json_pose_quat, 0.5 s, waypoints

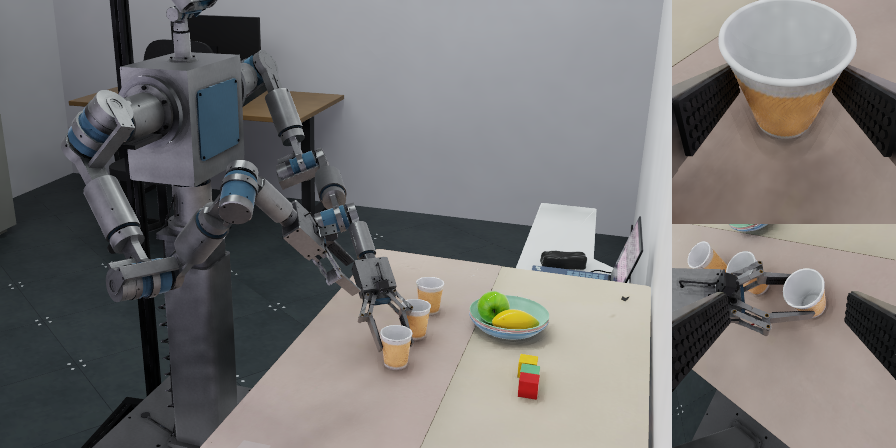R 542 -306 237, 41 55 -73, 44 -82 -37, 76. L 614 -220 50, 49 -64 -58, -80 -61 0, 63. Camera 1023 -1745 906, -32 88 -34, 94 34 0
{"right": {"position": [0.542, -0.306, 0.237], "rotation": [0.252, -0.915, -0.165, -0.268], "gripper": 0.076}, "left": {"position": [0.614, -0.220, 0.050], "rotation": [0.201, 0.797, -0.396, 0.409], "gripper": 0.063}}

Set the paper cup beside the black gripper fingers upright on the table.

{"right": {"rotation": [0.253, -0.915, -0.165, -0.269], "gripper": 0.078}, "left": {"position": [0.613, -0.220, 0.050], "rotation": [0.199, 0.800, -0.392, 0.409], "gripper": 0.086}}
